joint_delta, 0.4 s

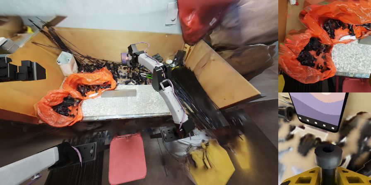R joints 19 160 149 -41 0 7, 629 -73 39, 58 21 -79, 24 -97 -8, 18. L joints 13 77 96 -83 5 11, 274 342 308, 46 0 -89, 1 -100 0, 94. Camera 8 -6 550, 51 -16 -85, -18 -98 8

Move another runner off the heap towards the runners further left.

R507533500556499534482 L500500500500500500501
